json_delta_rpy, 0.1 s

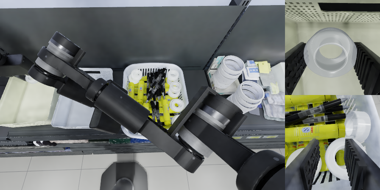R 396 -156 97, -10 -62 -78, -99 17 0, 27. L 598 291 60, 18 2 -98, 8 -100 -1, 47. Camera 256 -177 554, 45 -3 -89, -3 -100 2

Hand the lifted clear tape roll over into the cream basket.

{"right": {"position": {"x": -0.6, "y": 0.7, "z": -3.4}, "grip": 0.32}, "left": {"position": {"x": 0.3, "y": 0.0, "z": -6.5}, "grip": 0.51}}
